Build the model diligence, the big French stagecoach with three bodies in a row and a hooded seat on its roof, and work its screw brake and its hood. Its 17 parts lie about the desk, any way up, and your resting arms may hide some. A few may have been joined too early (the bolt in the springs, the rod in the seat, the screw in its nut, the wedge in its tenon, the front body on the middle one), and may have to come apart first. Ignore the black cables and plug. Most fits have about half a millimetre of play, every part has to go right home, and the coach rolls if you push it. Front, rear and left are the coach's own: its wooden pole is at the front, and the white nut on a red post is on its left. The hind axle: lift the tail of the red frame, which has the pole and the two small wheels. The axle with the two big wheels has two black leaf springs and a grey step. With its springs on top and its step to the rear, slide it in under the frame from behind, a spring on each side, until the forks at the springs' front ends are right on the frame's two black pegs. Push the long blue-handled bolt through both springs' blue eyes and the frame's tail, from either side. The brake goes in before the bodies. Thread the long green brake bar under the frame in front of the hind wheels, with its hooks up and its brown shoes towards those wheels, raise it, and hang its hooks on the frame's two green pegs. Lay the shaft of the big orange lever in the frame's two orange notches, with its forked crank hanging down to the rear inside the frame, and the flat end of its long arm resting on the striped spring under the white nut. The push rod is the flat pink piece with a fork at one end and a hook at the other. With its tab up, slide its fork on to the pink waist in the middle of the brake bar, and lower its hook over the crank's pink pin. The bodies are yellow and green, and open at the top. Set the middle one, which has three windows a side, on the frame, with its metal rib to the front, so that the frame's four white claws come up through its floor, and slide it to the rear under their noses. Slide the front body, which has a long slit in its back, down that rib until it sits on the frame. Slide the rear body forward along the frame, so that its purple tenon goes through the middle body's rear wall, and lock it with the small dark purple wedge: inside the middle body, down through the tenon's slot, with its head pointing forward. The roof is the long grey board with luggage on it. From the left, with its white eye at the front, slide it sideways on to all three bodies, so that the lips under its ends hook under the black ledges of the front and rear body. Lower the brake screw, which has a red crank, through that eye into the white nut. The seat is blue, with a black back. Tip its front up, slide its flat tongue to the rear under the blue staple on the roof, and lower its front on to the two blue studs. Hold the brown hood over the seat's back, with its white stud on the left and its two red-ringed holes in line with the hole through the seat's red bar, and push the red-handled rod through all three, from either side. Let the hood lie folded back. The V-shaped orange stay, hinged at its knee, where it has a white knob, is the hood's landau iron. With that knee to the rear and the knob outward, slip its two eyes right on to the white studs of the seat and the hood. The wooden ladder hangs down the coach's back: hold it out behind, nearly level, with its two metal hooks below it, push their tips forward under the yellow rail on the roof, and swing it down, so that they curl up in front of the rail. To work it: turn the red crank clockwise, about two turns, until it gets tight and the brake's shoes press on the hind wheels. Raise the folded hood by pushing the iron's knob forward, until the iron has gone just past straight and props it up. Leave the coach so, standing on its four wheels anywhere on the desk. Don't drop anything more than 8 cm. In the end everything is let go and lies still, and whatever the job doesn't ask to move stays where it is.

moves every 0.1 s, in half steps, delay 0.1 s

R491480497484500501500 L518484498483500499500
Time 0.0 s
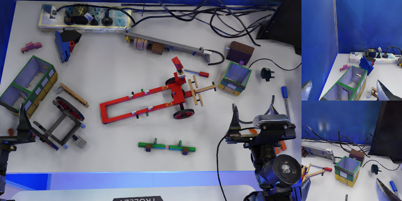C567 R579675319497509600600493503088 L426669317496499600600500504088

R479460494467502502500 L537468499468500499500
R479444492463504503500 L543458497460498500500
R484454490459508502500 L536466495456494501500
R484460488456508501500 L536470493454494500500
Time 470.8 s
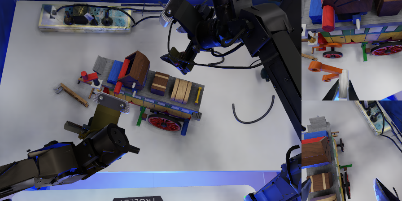C567 R524650347442576529546501589086 L493675308523570568594503465012

L559464515532488482490
L554466512528490481490
L544464520524492482490
L538466522518492484490
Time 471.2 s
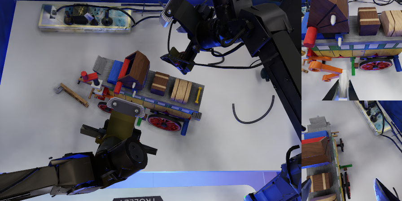C567 R524650347442576529546501589086 L502672310524557578595501470012

L538470520517494486490
L525476513512496490490
L514480517508498493490
L511482522506498494490
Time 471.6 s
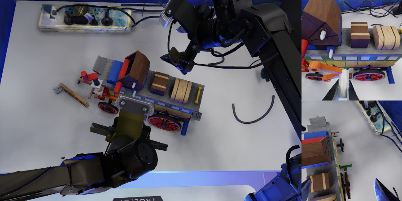C567 R524650347442576529546501589086 L506670312525552582596500471012

L510484524505498494490
L511486522503498495490
L512488519503500495490
L512488517503500495490
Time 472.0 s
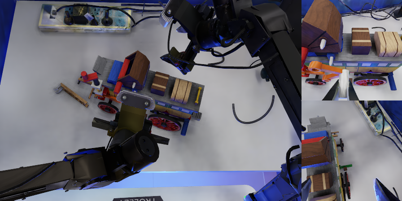C567 R524650347442576529546501589086 L507670315524552582596500472012

L511488515503500495490
L510486512504500492490
L509488508504502492490
L508488504503502495490
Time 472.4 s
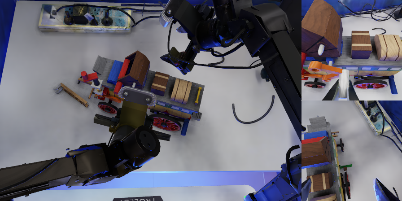C567 R524650347442576529546501589086 L508669317524551583596499472012

L505490503
L505490503
L505488503
L505488503
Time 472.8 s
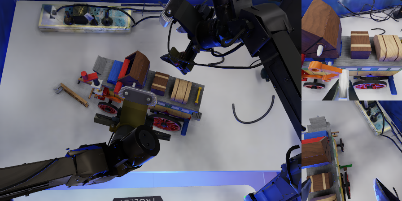C567 R524650347442576529546501589086 L508669317525551583596499472012

L503492503
L503494501
hold
hold
